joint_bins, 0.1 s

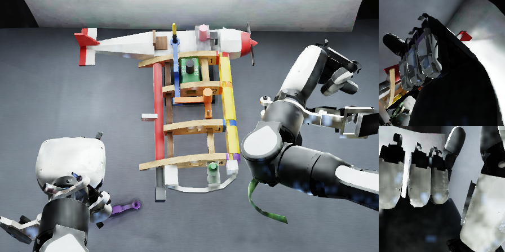R joints -32 -97 91 -91 -78 -20, 527 -230 114, 7 -66 -75, -99 6 -15, 22, tips 38 96 69, 40 50 74, 25 72 4, 40 72 -9, 54 69 -26. L joints 42 -54 34 95 66 -53, 370 203 82, 12 -49 -87, 98 18 3, 22, tips 31 -93 68, 31 -47 68, 17 -69 6, 31 -69 -8, 46 -70 -20. Camera 169 52 745, 44 0 -90, 0 -100 0

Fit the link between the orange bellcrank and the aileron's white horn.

128 128 128 128 128 128 71 128 128 128 128 128 128 128 128 128 128 128 128 128 128 128 131 123 129 125 137 120 74 128 128 128 128 128 128 128 128 128 128 128 128 128 128 128
